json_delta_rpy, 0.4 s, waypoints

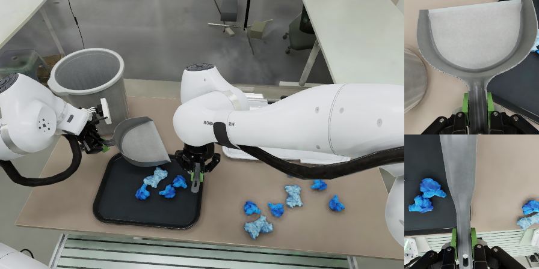R 327 46 114, -31 0 -95, -2 -100 0, 21. L 415 362 116, 20 -31 -93, -87 -48 -3, 27. Camera -65 -3 823, 62 5 -79, 8 -100 0

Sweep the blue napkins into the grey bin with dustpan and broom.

{"right": {"position": {"x": -60.1, "y": 3.9, "z": 0.8}, "rotation": {"roll": 0.5, "pitch": 0.0, "yaw": 0.0}, "grip": 0.00}, "left": {"position": {"x": -39.8, "y": 48.9, "z": 6.4}, "rotation": {"roll": 1.4, "pitch": 1.4, "yaw": -15.5}, "grip": 0.00}}
